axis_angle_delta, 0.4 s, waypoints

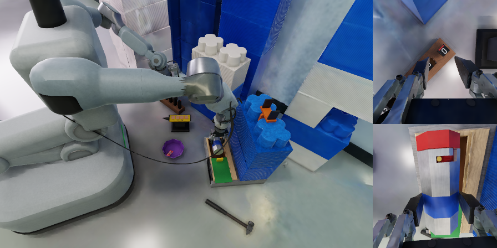R 510 -181 130, -7 -10 -99, 96 -27 -4, 52. L 422 254 148, 29 -8 -95, -32 -95 -2, 41. Camera 160 -642 1022, 21 58 -79, 94 -35 0

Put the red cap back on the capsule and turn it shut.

right position: 0.7 -0.2 0.2; rotation: -0.18 -0.74 -0.65 1.0; gripper: 1.2
left position: -0.1 -0.4 0.1; rotation: -0.89 0.46 -0.04 0.5; gripper: 4.0
